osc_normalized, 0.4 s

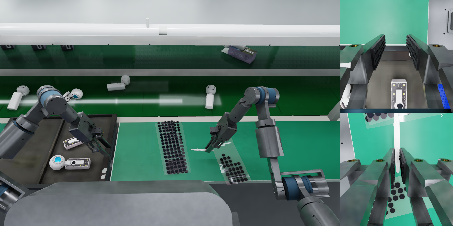R 515 -236 94, 2 26 -97, 100 -9 -1, 7. L 498 216 124, 0 -33 -94, -100 -1 0, 34. Camera -8 -28 940, 66 -3 -75, -3 -100 2

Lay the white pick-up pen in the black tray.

[-0.043, 0.667, -0.018, 0.000, -0.002, 0.071, 0.99, 0.028, -0.497, 0.004, -0.069, 0.005, -0.003, 0.23]
